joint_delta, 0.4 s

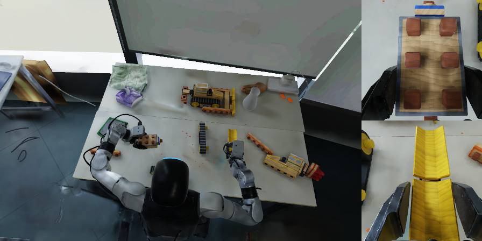R joints 2 -59 -17 -27 81 49 -23, 307 -271 89, 83 -3 -55, -4 -100 -1, 43. L joints -63 72 -60 24 -45 3 -77, 311 168 89, 5 -70 -71, -100 -9 2, 63. Camera -153 -39 1107, 51 3 -86, 7 -100 0

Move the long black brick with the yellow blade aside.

R508498496504494499502457 L500500500500500500500459
